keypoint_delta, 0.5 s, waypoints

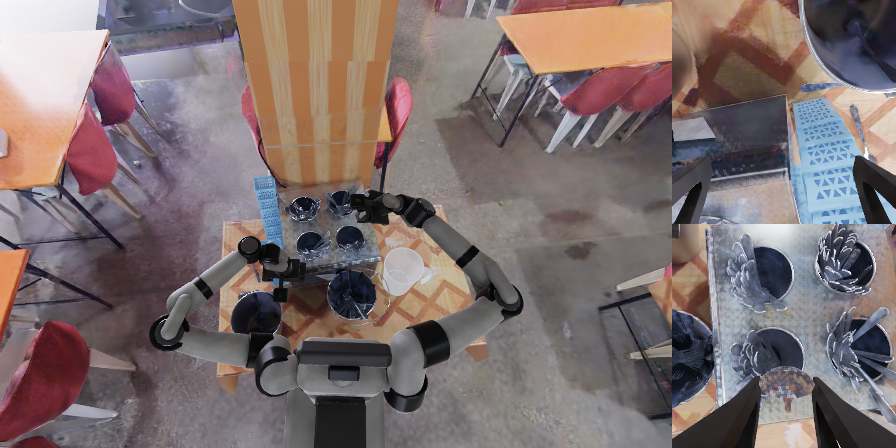R 94 968 583, -58 81 13, -5 -20 98, 32. L -149 1130 434, -1 100 1, -100 -1 2, 89. Camera 1398, 1 87 50, 100 -2 0

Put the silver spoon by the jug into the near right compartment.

R473498519472474520478491458 L500500500495500500504500500
